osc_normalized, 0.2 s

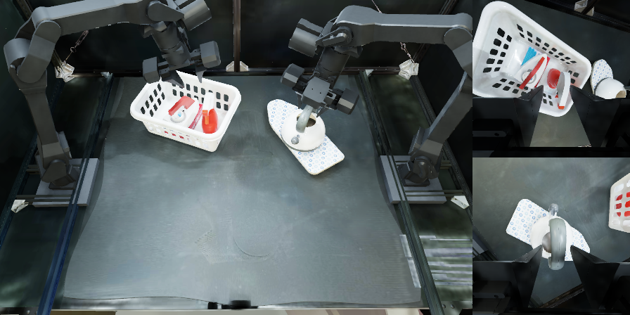R 134 -185 146, -7 16 -99, 49 86 10, 46. L 193 124 189, 12 -21 -97, 11 -97 22, 44. Camera -420 12 777, 54 0 -84, -1 -100 0

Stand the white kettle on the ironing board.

[0.006, -0.008, 0.075, 0.003, -0.007, -0.002, -0.07, 0.000, 0.000, 0.000, 0.000, 0.000, 0.000, -0.01]
